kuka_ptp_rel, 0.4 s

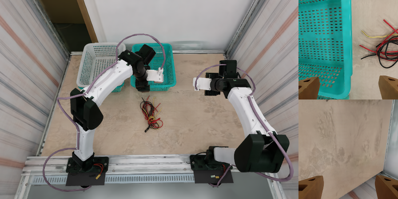R joints -2 75 62 -39 -7 -89, 351 -301 182, 60 9 -79, 80 -4 60, 55. L joints -38 119 118 -70 1 54, 372 9 177, 26 -21 -94, -96 2 -27, 65. Camera -114 -1 851, 49 0 -87, -2 -100 -1

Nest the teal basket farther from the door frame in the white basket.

R: PTP_REL {A1 0.01, A2 -0.07, A3 -0.11, A4 0.07, A5 -0.03, A6 0.10}
R: GRIP(55.7)
L: PTP_REL {A1 -1.15, A2 3.70, A3 5.89, A4 -0.60, A5 -0.04, A6 -0.21}
L: GRIP(64.9)
